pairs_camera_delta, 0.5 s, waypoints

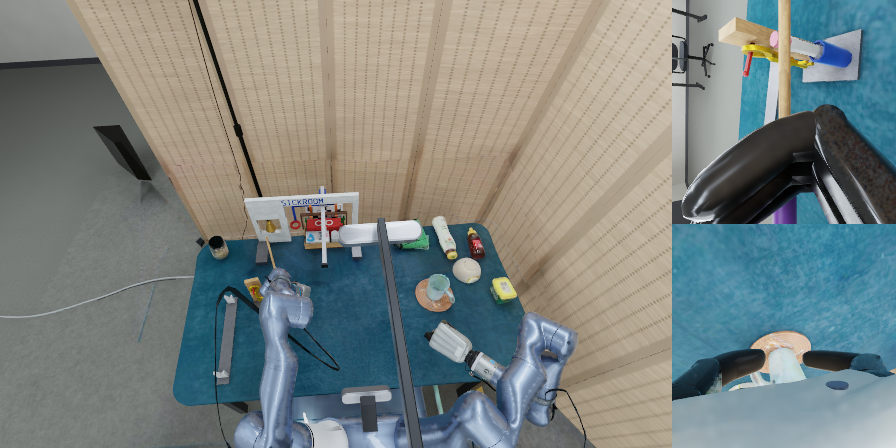R 333 365 1028, 0 23 97, -90 -42 10, 28, tips -6 96 116, -23 116 144, -25 79 89, -39 79 74, -58 82 68. L -196 280 1167, -77 36 53, 63 32 70, 17, tips 2 98 117, 24 114 142, 24 77 86, 39 75 74, 56 75 66. Camera 1249, -3 -62 -79

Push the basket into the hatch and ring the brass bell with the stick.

R: position x=+0 y=+0 z=+0 rotation rx=+0.0 ry=-0.1 rz=+0.0 grip=+4 thumb thumb_x=+0 thumb_y=+0 thumb_z=-1 index index_x=+0 index_y=+0 index_z=+0 | L: position x=-79 y=+2 z=-78 rotation rx=-0.7 ry=+3.6 rz=+2.3 grip=-17 thumb thumb_x=+0 thumb_y=+0 thumb_z=+0 index index_x=+0 index_y=-1 index_z=+0
